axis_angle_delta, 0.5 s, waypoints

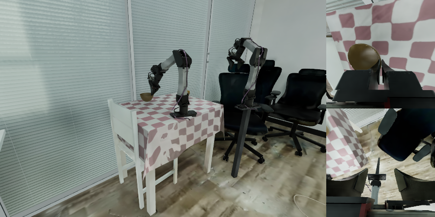R 272 -353 309, 47 0 -88, 1 -100 1, 87. L 329 461 100, 43 34 -84, 31 -92 -22, 4. Camera -967 801 434, 89 -31 -33, -32 -95 1

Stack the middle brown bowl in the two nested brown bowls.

right position: 0.0 0.0 0.0
left position: 10.5 -16.4 2.1; rotation: 0.10 0.01 -0.99 13.1; gripper: 0.0
